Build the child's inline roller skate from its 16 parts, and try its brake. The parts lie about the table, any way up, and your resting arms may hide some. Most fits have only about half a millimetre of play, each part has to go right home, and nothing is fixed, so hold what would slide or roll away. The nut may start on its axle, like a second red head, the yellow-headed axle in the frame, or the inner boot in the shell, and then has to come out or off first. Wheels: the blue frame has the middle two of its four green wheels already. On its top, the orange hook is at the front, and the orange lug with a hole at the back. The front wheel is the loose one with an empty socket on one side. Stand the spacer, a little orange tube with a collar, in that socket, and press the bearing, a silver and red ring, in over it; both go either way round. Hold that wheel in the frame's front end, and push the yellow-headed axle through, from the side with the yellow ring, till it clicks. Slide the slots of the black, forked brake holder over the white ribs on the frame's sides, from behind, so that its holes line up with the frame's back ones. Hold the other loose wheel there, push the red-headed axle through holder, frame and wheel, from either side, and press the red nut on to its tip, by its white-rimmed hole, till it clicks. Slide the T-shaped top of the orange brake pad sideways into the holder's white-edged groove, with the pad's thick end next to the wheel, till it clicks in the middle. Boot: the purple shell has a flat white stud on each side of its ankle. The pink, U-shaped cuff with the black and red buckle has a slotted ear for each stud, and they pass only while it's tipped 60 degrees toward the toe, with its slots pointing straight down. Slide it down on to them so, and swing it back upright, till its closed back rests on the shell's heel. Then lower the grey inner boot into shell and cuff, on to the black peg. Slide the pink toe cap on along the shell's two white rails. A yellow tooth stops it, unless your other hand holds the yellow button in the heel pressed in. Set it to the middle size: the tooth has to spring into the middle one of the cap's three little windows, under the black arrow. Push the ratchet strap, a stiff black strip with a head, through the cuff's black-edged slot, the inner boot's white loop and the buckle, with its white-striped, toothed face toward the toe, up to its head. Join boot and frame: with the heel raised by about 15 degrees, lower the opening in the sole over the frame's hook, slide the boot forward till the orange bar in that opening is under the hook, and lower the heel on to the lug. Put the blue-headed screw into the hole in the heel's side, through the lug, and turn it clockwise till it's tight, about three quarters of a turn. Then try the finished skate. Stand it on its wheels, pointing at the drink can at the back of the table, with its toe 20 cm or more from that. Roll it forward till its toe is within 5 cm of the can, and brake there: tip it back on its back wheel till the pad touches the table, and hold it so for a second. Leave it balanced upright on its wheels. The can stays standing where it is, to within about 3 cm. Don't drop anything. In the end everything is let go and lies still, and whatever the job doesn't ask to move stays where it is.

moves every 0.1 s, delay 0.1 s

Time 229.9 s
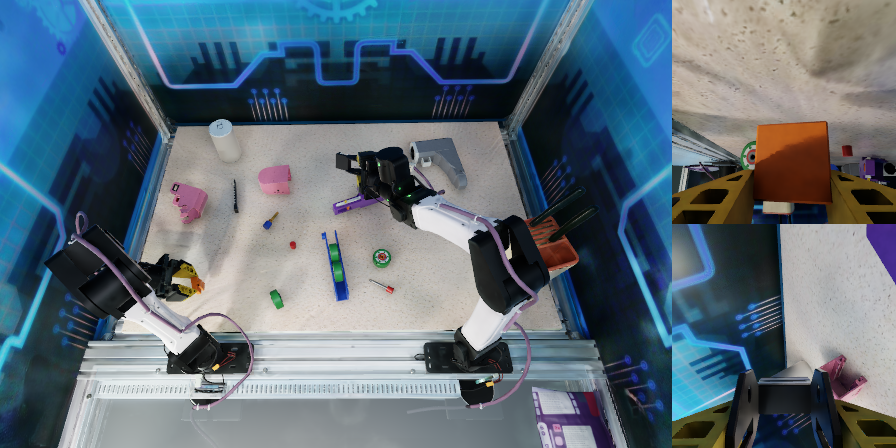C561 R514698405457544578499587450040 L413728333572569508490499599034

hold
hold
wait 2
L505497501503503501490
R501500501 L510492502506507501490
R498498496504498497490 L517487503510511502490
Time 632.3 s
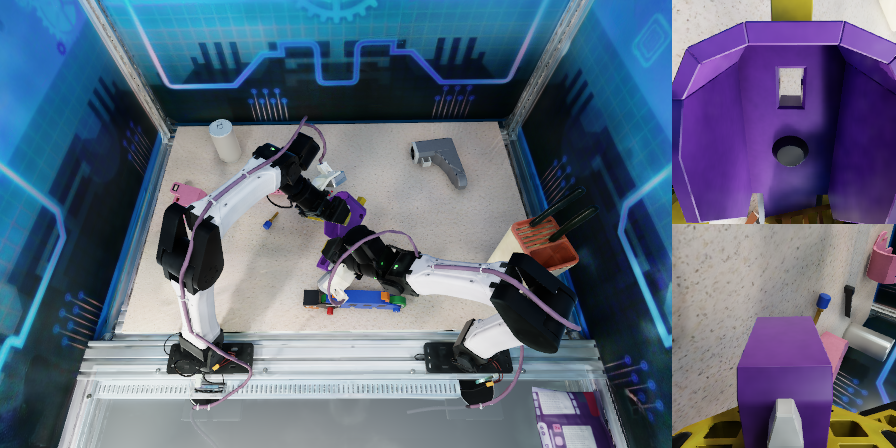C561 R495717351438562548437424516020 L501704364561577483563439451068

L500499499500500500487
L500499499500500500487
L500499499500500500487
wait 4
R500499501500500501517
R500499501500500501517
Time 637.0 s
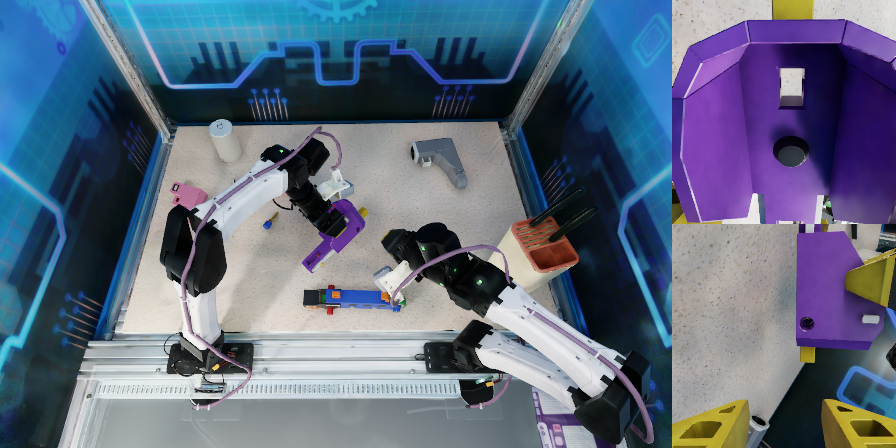C561 R531698346449560562443423528035 L498708361545588485552461423062

R497499496498495499500 L483536491508520520490
R496497498499496499500 L481537490508520520490
R496495499500496500500 L479539489507520521490
R496495500500496500500 L477541488507520522490
R496494500501497501500 L478538490508520521490
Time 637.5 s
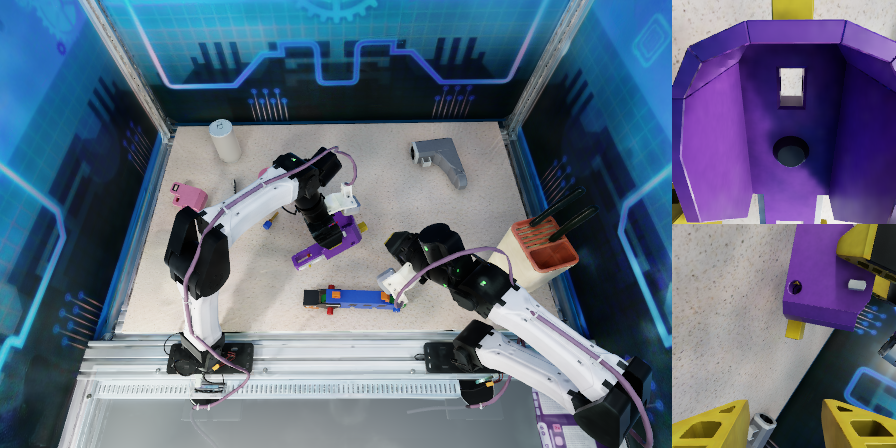C561 R532699345450562560442424530035 L496713358527596491535481408062

R496493501 L479536491509519520490
R497492501 L481532494509517518490
R498495501 L483527496509516516490
R499497501 L485521499509513513490
L486518500508511512490
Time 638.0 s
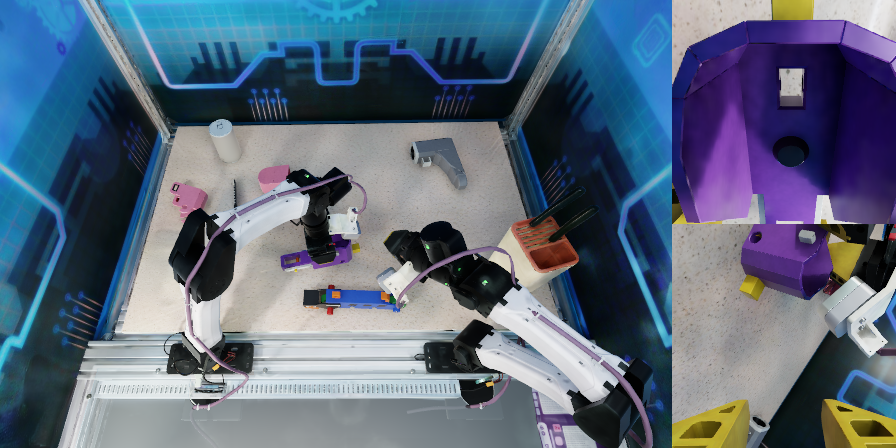C561 R531697345448561560442423527035 L492722354509600496516494401062

L488514501506507509490
L489510501504504507490
L490513501503502506490
L490517500502501506490
L491517499502501506490
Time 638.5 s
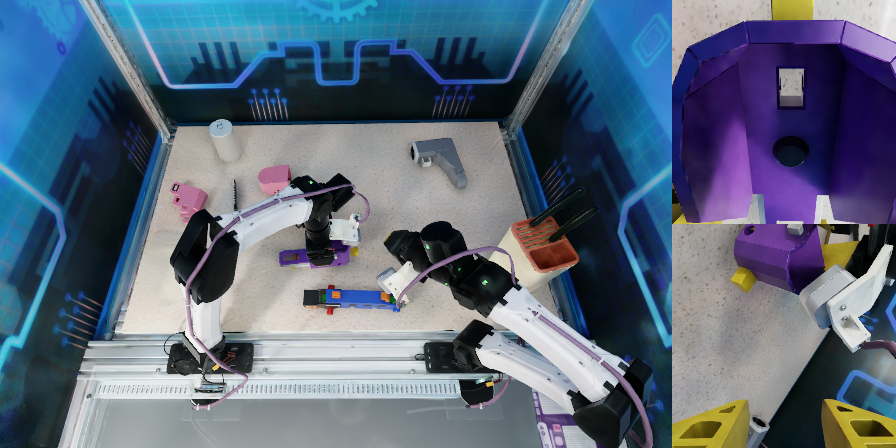C561 R531697345448561560442423527035 L491724355504600500509500400062

L491518499501501505490
L492518499501501505490
L492519498501500505490
L492520498501500505490
L492521499500500506490
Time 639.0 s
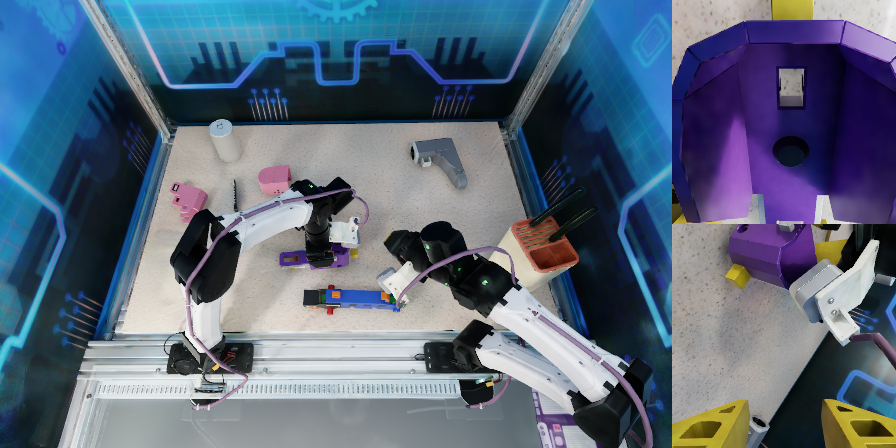C561 R531697345448561560442423527035 L490727355504600501508501400062

L492518499500500506490
L492516499500500506490
L491516498500500506490
L490516497500500506490
L490516497499500507490
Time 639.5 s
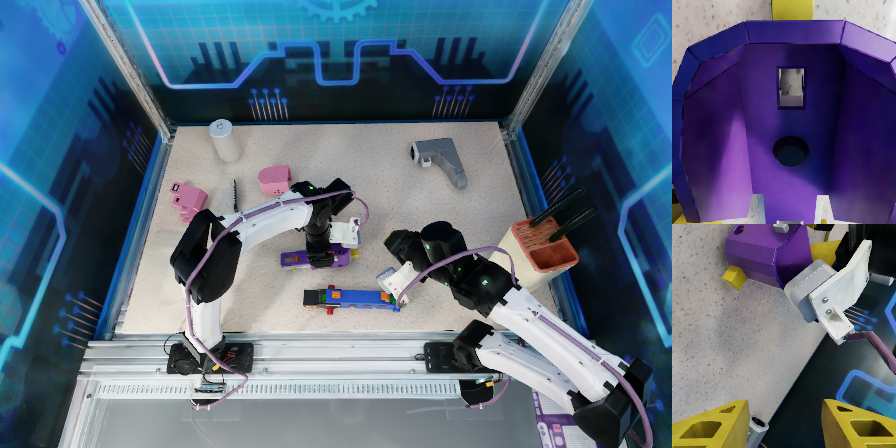C561 R531697345448561560442423527035 L491728355505600502508502400062

L490516497499500507490
L492513497499500506490
L493512497499500505490
L495509498499500503490
L498505499
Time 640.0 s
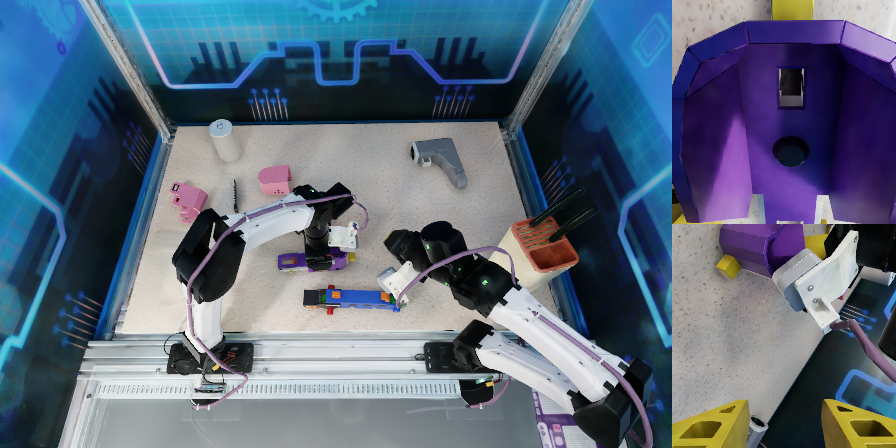C561 R531697345448560560442423527035 L489731354501600501508501400062

hold
hold
hold
L500501500500500500522
L500501500500500500522
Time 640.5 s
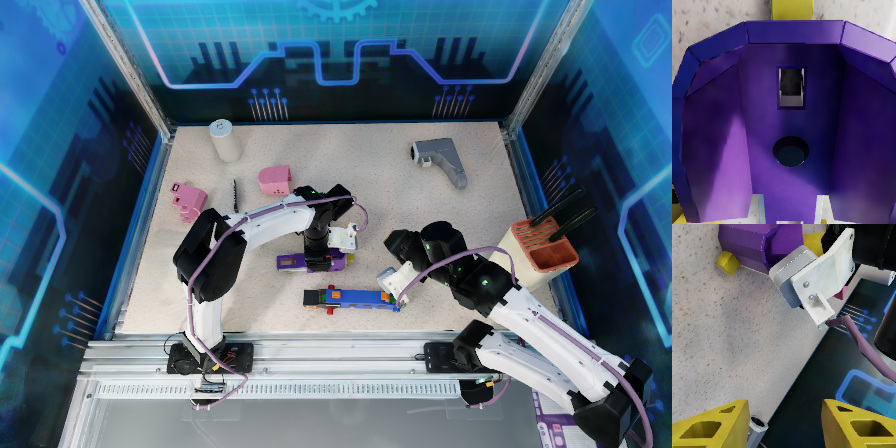C561 R531697345448560560442423527035 L488732354500600502507502400064

L500500500500500500516
hold
L498492499
L498484499
L498473499
L498464499
L499457499
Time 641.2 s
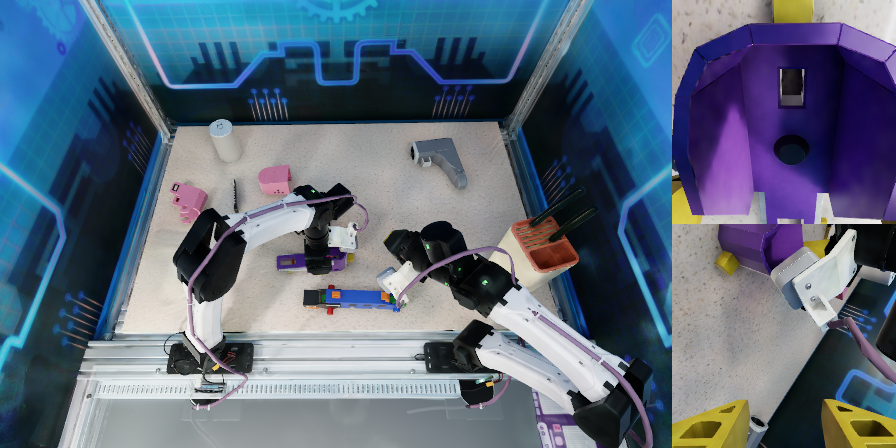C561 R531697345448560560442423527035 L489730355500600502507502400082

L497455497
L495456495
L494457495
L494465494
L494471495
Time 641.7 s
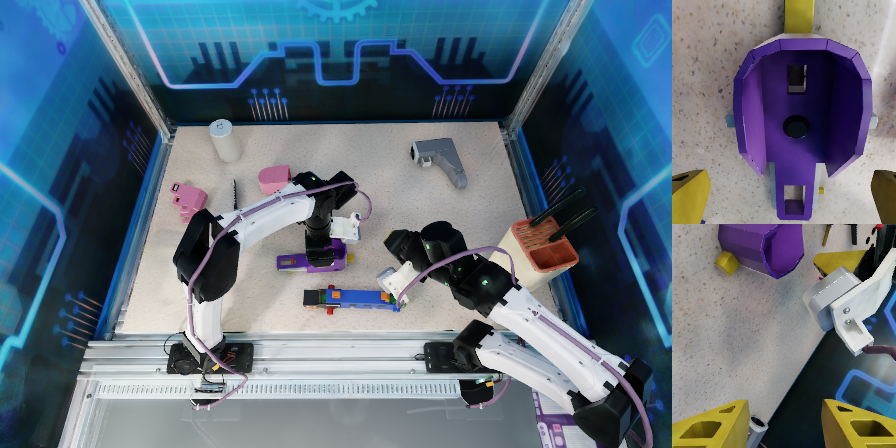C561 R531697345448560560442423527035 L490721356499600501507501400082

L494476495
L496478497
L497478498
L498478498
L498480499
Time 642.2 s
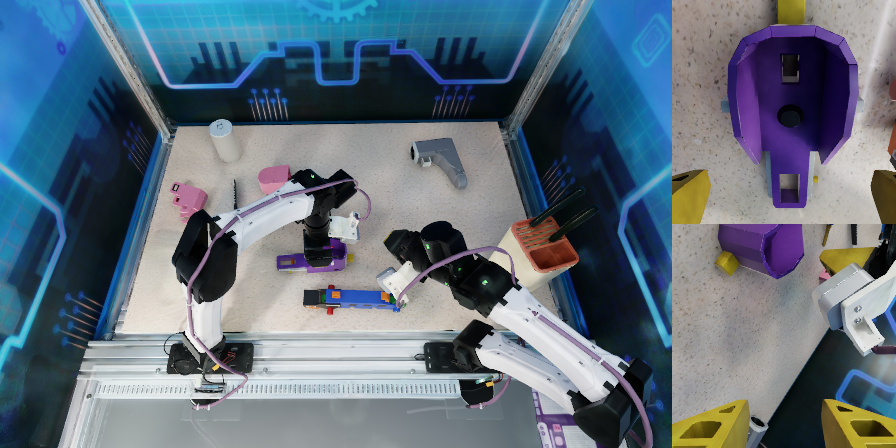C561 R531697345448560560442423527035 L489719354498600500507500400082

L499487499
L499496499
L499502499
L500503500
L500503501
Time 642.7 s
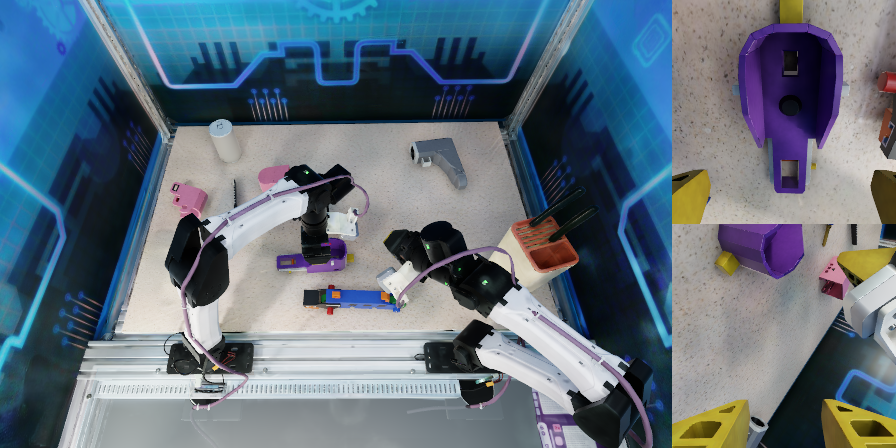C561 R531697345448560560442423527035 L488714354500600502507502400082

L501503501
L501503501
L501503501
L500502501
L500502501
L501503501
L501502501
L495501503500495500478
L489500506501490500478
L483500509502484500488
L476499512503479500500
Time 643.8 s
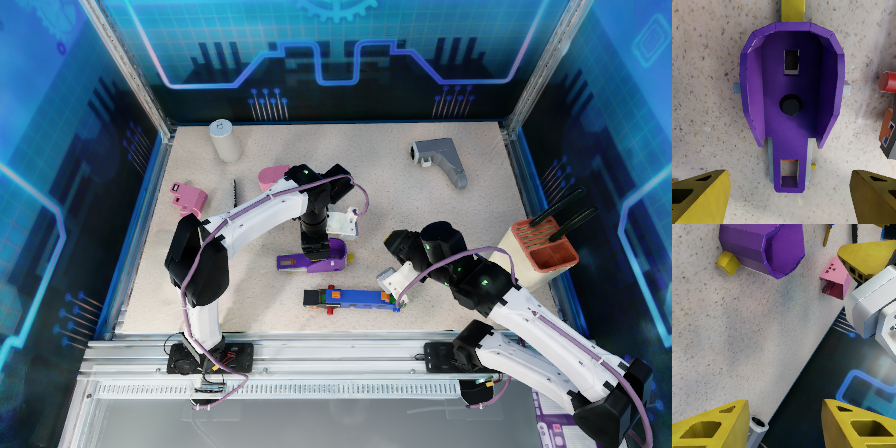C561 R531697345448561560442423527035 L488714355500600502510502401061

L471498513504474499500
L471495515505472498500
L471492516507471497500
L472493518507470497500
L471495517507470498500
